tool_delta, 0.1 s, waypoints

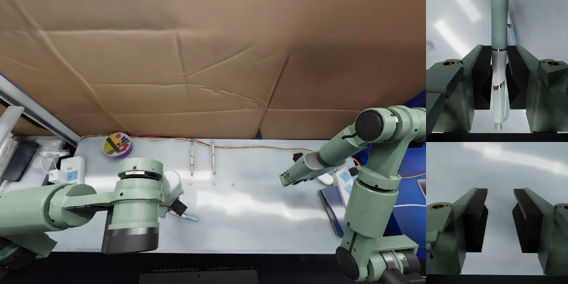R 265 571 162, 0 100 0, 98 0 19, 20. L -110 566 91, -6 100 3, -57 -1 -82, 10. Camera 654, 2 88 47, 100 -2 0

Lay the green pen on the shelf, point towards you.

R500501500500500500502 L492484508500502512490
